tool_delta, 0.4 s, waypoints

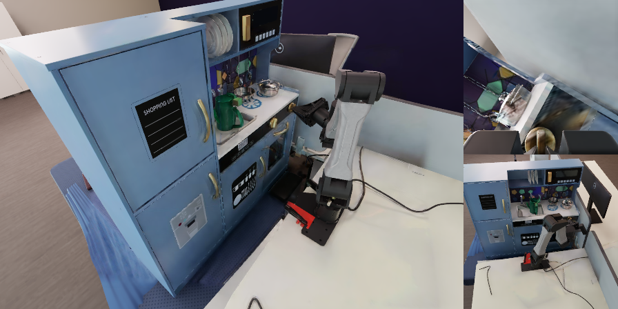R 227 473 806, -44 -8 90, 40 87 27, 8. Camera 599, -4 65 76, 100 6 0

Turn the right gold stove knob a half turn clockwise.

R504503494497502502537
